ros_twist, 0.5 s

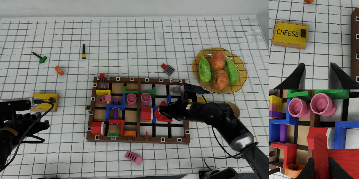R 237 -130 169, 34 47 -82, 2 -87 -49, 12. L 204 288 246, 64 -3 -77, 3 -100 7, 23. Camera 0 -2 866, 42 -3 -91, -4 -100 2

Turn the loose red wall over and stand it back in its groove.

right_twist: {linear: {x: -0.013, y: -0.019, z: -0.027}, angular: {x: 0.31, y: 0.75, z: -0.77}}
right_gripper: {position: 0.000}
left_twist: {linear: {x: -0.004, y: 0.001, z: -0.018}, angular: {x: 0.02, y: -0.02, z: 0.00}}
left_gripper: {position: 0.023}
